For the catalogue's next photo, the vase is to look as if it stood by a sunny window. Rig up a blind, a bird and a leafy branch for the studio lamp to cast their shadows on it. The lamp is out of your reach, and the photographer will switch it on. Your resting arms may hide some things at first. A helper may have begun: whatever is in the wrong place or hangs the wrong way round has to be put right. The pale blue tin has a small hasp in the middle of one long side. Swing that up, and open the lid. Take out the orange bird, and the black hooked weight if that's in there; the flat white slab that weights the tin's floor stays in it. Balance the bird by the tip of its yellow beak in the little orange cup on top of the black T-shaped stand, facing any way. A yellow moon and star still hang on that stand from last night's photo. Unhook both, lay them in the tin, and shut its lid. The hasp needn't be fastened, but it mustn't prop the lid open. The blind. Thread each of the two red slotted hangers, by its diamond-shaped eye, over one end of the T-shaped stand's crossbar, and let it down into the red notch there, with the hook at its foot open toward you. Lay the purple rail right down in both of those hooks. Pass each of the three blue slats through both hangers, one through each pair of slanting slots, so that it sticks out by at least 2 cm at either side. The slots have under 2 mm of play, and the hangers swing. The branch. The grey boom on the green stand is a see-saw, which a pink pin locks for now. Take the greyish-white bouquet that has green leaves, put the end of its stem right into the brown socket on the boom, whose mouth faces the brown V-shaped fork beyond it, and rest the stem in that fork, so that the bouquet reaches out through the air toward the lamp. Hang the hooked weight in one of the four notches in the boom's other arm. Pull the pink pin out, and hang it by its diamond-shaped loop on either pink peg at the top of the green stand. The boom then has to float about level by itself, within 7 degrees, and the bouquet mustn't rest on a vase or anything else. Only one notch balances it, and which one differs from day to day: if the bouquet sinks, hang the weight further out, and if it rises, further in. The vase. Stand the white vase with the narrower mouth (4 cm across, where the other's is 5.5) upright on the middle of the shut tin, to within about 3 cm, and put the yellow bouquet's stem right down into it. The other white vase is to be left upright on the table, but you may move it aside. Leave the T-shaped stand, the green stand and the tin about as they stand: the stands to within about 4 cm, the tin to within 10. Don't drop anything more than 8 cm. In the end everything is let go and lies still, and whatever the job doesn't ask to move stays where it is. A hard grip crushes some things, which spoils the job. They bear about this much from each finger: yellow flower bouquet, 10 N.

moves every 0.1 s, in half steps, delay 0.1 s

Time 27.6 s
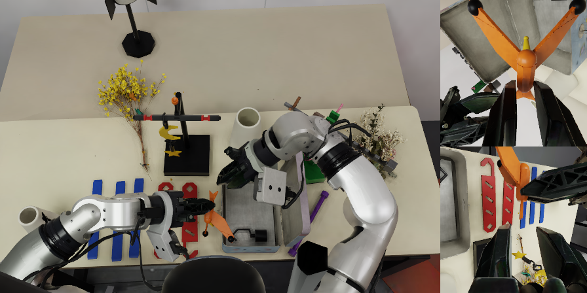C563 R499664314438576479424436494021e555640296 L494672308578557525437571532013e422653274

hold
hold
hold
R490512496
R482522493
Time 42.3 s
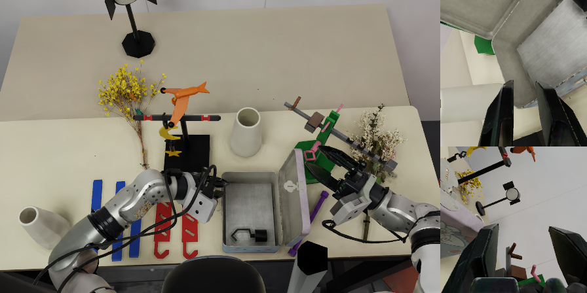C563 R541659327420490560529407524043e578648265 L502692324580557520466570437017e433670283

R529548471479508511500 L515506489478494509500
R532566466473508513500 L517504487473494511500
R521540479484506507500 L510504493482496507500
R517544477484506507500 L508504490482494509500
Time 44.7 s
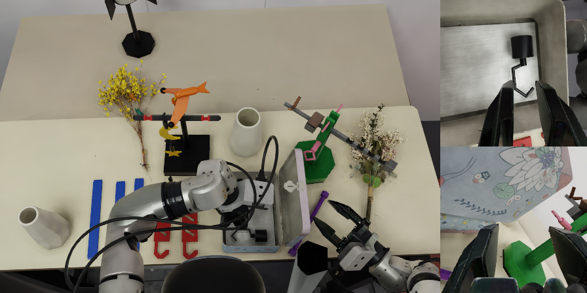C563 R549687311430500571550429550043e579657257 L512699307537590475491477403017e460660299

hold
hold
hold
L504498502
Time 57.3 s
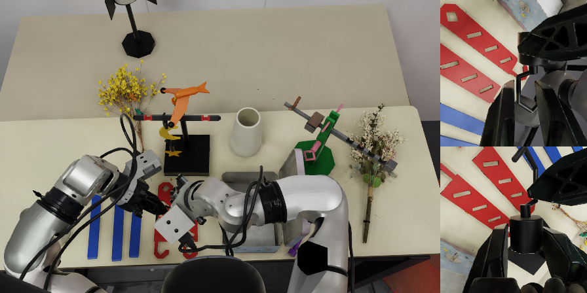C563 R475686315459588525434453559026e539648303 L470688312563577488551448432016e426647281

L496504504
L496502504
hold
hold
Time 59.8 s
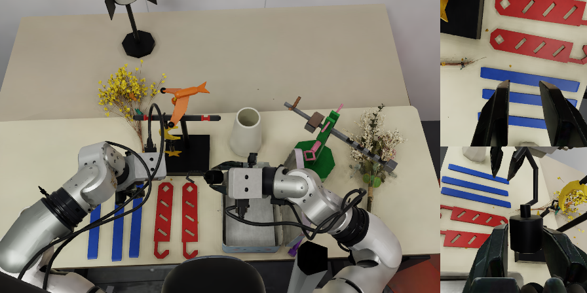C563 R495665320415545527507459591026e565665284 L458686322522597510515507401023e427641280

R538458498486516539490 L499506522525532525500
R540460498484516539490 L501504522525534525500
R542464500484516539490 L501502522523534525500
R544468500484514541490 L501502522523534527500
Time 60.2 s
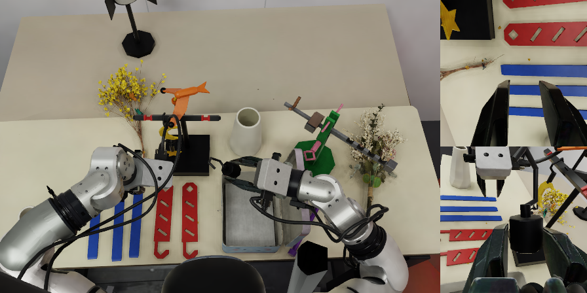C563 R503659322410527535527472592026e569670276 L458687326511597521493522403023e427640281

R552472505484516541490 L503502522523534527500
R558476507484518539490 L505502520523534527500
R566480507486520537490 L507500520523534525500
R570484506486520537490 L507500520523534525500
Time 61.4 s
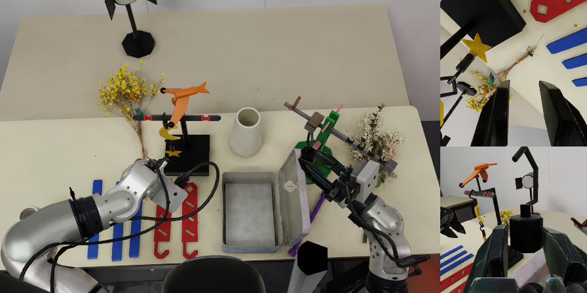C563 R538657328429490570569514571026e566683256 L461687333494586551436536432023e429640283

R540534508500524506490 L509498510513522517500
R534536508502526502490 L512500509515524519500
R534546508504532500490 L515498511517528523500
R536560508504540498490 L517496511521534527500
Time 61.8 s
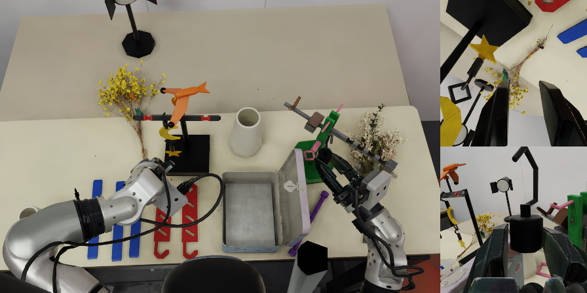C563 R548663330445486582581517557026e561687252 L463686335492580559423533445023e430639283

R530562505504540494490 L517496511521534527500
R522558503504540492490 L518498509523534527500
R518554501502538490490 L520498509523534529500
R514552499503538488490 L520496509523534529500
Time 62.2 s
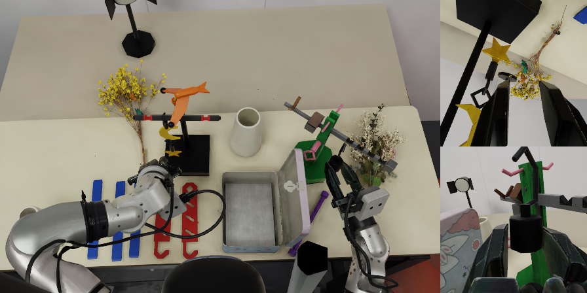C563 R556675331471486595594516531026e552692247 L465686337493571570410525465023e431639285

R512552497501538486490 L520496509523532529500
R510550495499536484490 L520496507523532529500
R508548494499536482490 L522496507523532529500
R520540507499530484490 L520496505525532529500
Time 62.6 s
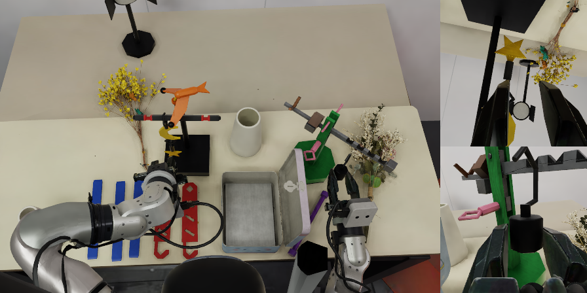C563 R561685331497488599599509504026e544695246 L468685338496560580402513486023e432640286

R531536520499524486490 L520496505525532529500e502514504
R540516536501512490490 L514498503515520521500
R544506540502504494490 L508500500507510510500
R527498529 L506498502
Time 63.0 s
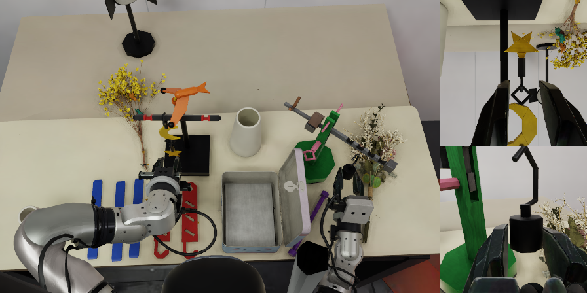C563 R570691336512490599599502489026e542695250 L471685339501550586400499501023e432641287

R513486521508496500490 L502500500
R505470518514494501490
R503464518518494499490
R495466514518494499490
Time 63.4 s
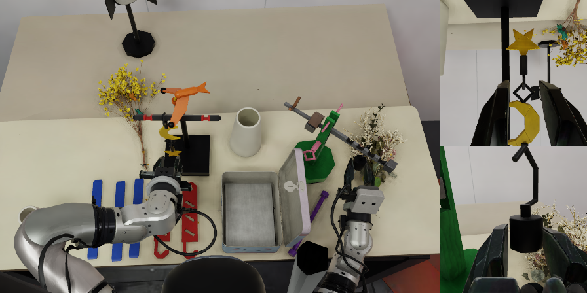C563 R575689340513487598599501487026e546695256 L471684339501549587400499502024e432641287

R490468509516494499490
R488468507514494497490
R486470505514494497490
R486470505514494497490
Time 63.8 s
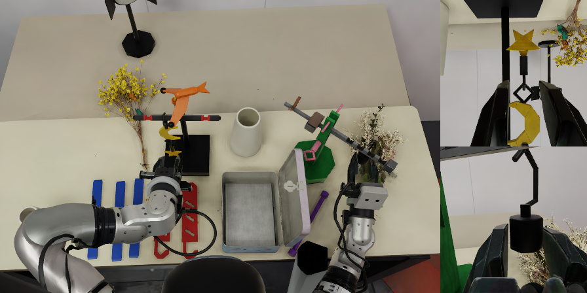C563 R576686342513480597599502487026e546694259 L471684339501549587400499503024e432641287

R486470505514494499490
R486470505514494499490
R486476503510494499490
R484482503508494498490
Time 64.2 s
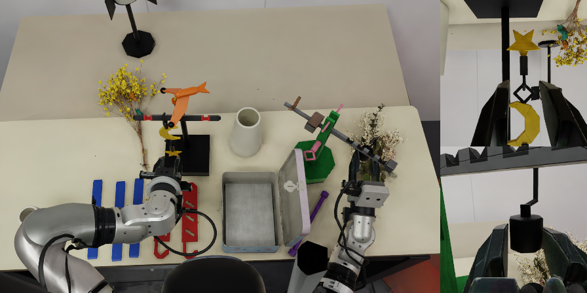C563 R576683342513475596599502487026e546694261 L471684339502549587400499503024e432641287

R484484503506494498490
R484484501506494498490
R484486501504494498490
R484486501504494498490
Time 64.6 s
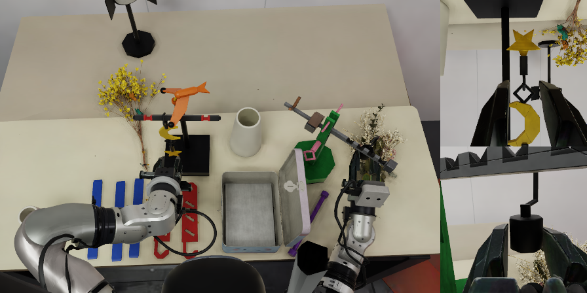C563 R576682342513474596599502487026e546694261 L471684339501549587400499503024e432641287

R484490501504494498490
R490496499
R496498500
hold
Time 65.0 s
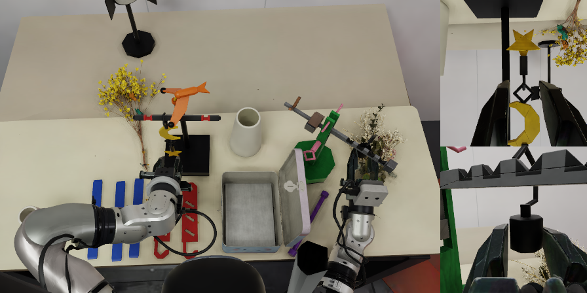C563 R574681343510472595599502490026e547694261 L471684339501549587400499503024e432641287

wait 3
R494502496494500502490
R487504489490502503490
R479502485494502502490
R475498487
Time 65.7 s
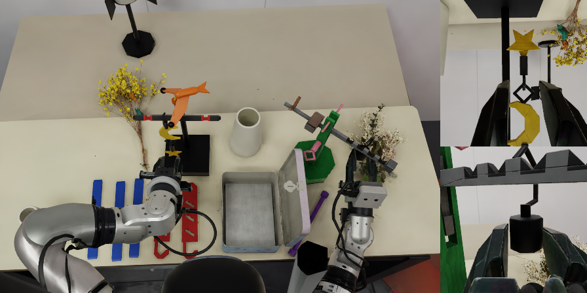C563 R573682341511475596599503490026e546694258 L471684339502549587400499503024e432641287

R482498491
R484502493
R486508493
R488508493
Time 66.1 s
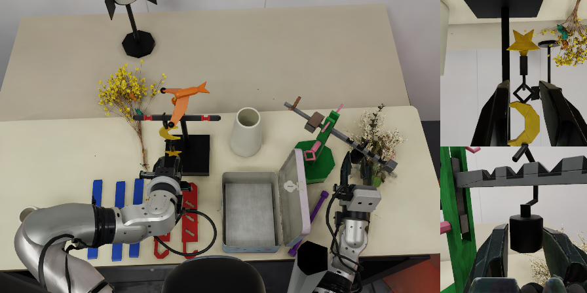C563 R570682339511475596599503490026e544695256 L471684339502549587400499503024e432641287

R494508496
R496512498
R498520498
R498520500
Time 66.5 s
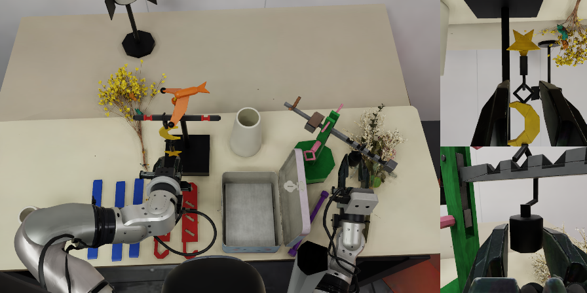C563 R570683339511475596599503489026e543695255 L471684339502549587400499503024e432641287

R498510500
R498506502
R498504502
R498504502
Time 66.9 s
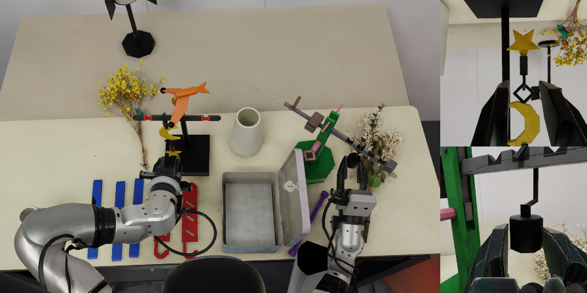C563 R569684338511474596599503490026e543695255 L471684339502549587400499503024e432641287

R498504502498500500517
R498504502498500500517
R500504500498500500513
hold
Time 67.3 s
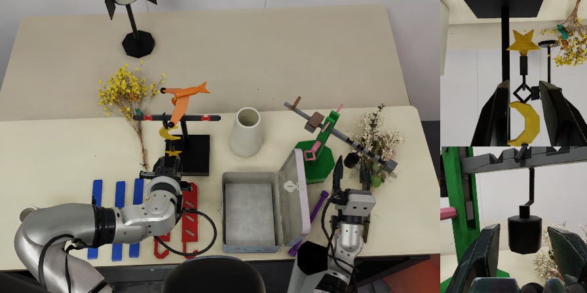C563 R569685339511475596599502490041e543695255 L471684339502549587400499503024e432641287

hold
hold
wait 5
R499504488 L501510518498502500500
R497506478 L500516532
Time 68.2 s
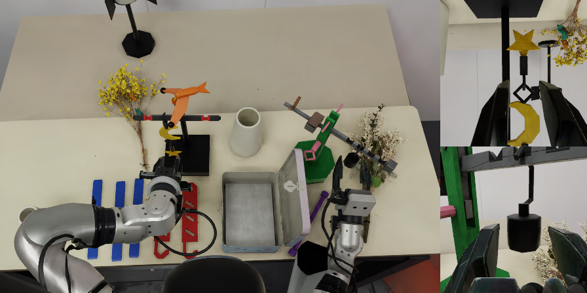C563 R569685338511475596599502489042e543695255 L472684339502549587400499503024e432642287

R495504474 L496520538498502500500
R495498478 L496518532
R497498486 L497512520
R497500486 L497508514
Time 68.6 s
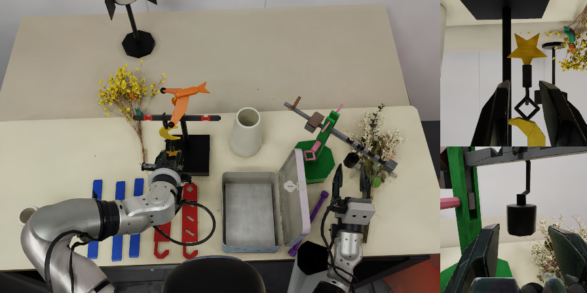C563 R569687334511476596599502489042e542696252 L472687345504549587400499505024e434643289

R497500484 L497508512
R497500482 L497510512498500498500
R497500484 L499508512
R497500484 L499506512
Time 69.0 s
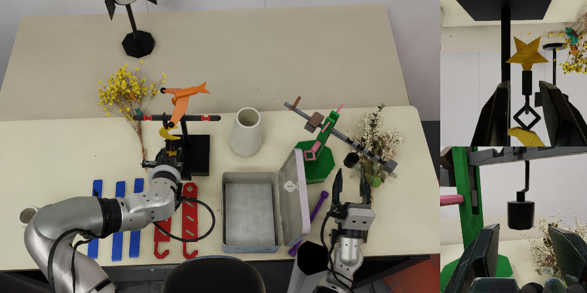C563 R569687332511476596599501489042e541696249 L472689347505549587400500505024e434644289

R497502482 L499506514
R497500486 L498506510
R496498494 L498502506
R498496498
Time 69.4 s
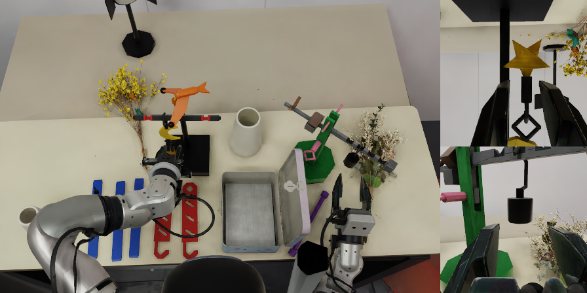C563 R568688329511476596599501489042e540696247 L471690349505549587400500505024e435644290

hold
hold
L500500502500500500476
L502498500500500500476
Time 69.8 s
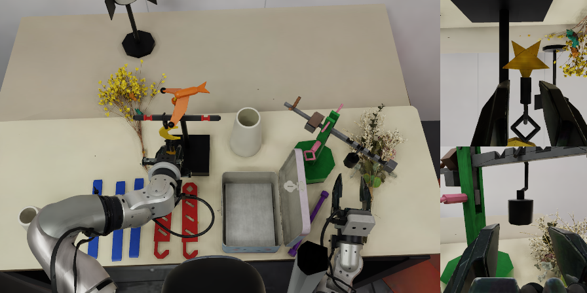C563 R568688329511476596599502489042e540696247 L471690349505550587400500505017e435644290

L502498500500500500490
L502500500500500500493
L502498500500500500492
L500498500500500500492
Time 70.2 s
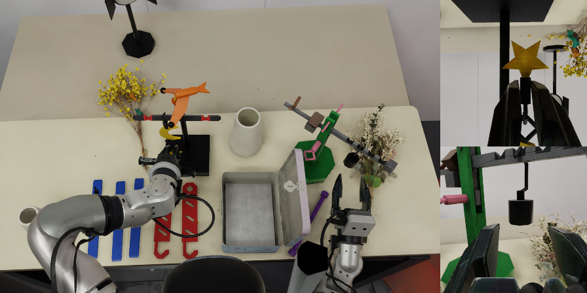C563 R568688329511475596599502489042e540696247 L472690349505550587400500505008e435644290

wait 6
L500494494
L501488488
L501490482
L501496480
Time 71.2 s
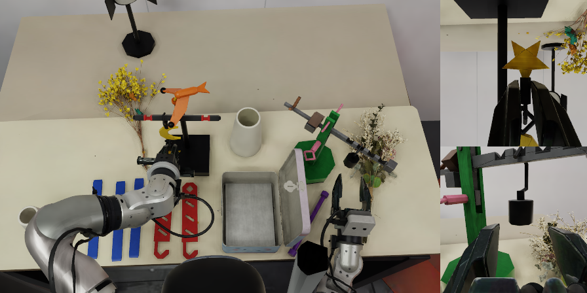C563 R568688329511475596599502489042e540696247 L471688348504549587400500504008e434643289

L501500482
L503498484
L503500484
L501502482
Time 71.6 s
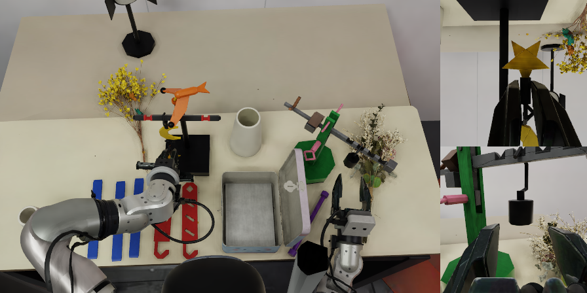C563 R568688329511475596599502489042e540696247 L471688345504550587400501504008e433643288

L499502488
L500504494
L500506498
L500506498
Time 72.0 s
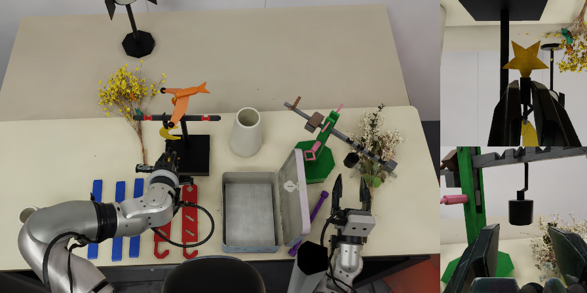C563 R568688329511475596599502489042e540696247 L471687343504550587400501504008e433643288

L500506498
L500506498
L500504498
hold
hold
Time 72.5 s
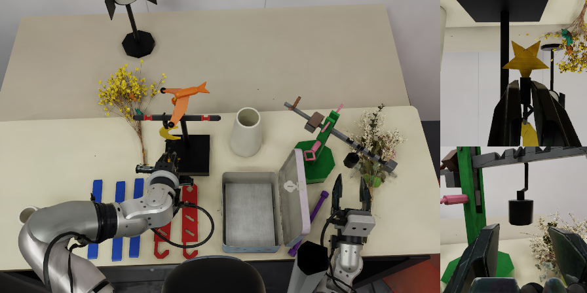C563 R568688329511475596599502489042e540696247 L471688343504550587400500505008e433643288

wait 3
L510500497493492488492
L520500493483484477493
L529498489476476467492
L529496489476476467492
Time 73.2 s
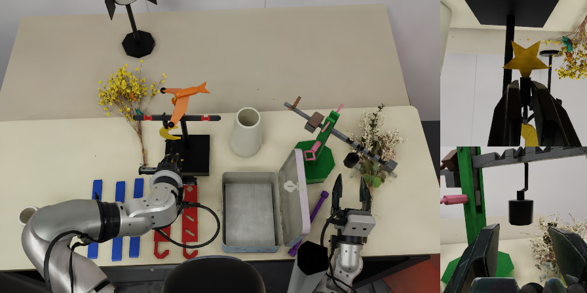C563 R568688329511475596599502489042e540696247 L473688342503554584400508499008e434643289

L531496490476476465492
L531496490474476467492
L529498489474474467492
L529496489474474467492
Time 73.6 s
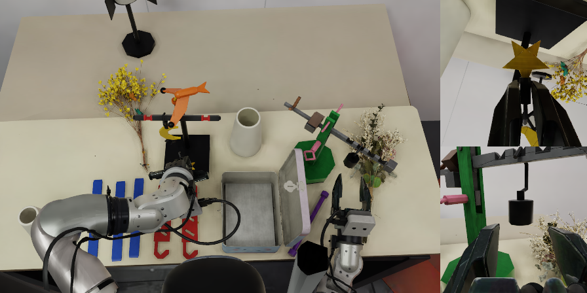C563 R568688329511475596599502489042e540696247 L479689340504566575405525483008e437644291

L529496487474474467492
L529496487472474467492
L531498486472476469493
L531498486472476469492
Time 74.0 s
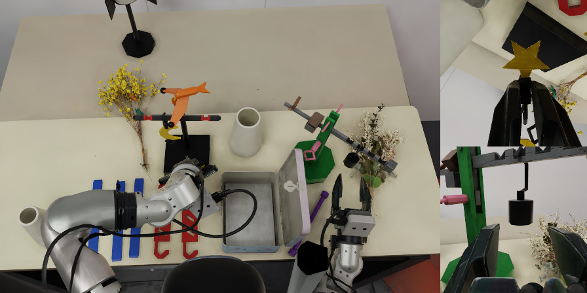C563 R568688329511475596599502489042e540696247 L484689337507577564414537464008e440645293

L533498484470476468492
L533498484470476468493
L535500484470476468492
L535500484469476470492
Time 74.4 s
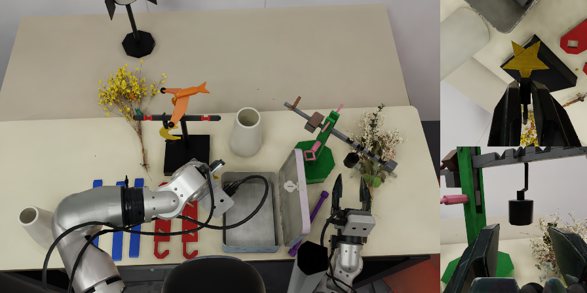C563 R568688329511475596599502489042e540696247 L490690334513586550427542446008e443647295

L535500482467476470492
L535500480467476470492
L535502478465478472492
L537504478465478474493
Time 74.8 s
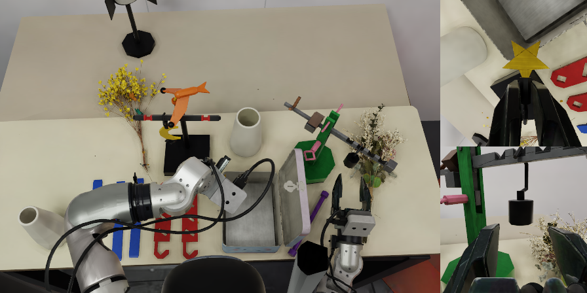C563 R568688329511475596599502489042e540696247 L496692330521591535443540429008e446650297

L539504478465478474492
L539504476465478474492
L539504476465478476492
L539504474463478476492
